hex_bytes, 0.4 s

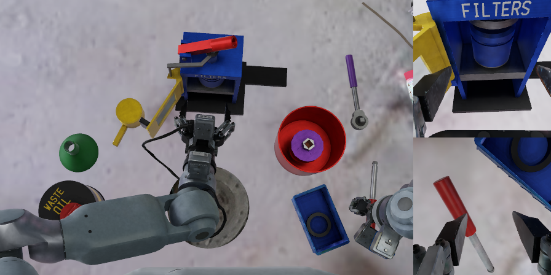R 373 1254 61, -4 100 6, -88 -6 47, 50. L 0 1135 304, 8 47 88, 100 1 -9, 87. Camera 1329, 0 98 19, 100 0 0

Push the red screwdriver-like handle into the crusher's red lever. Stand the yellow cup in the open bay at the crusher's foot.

6D268D86383869B45E82E9F64315AE6337D3857226
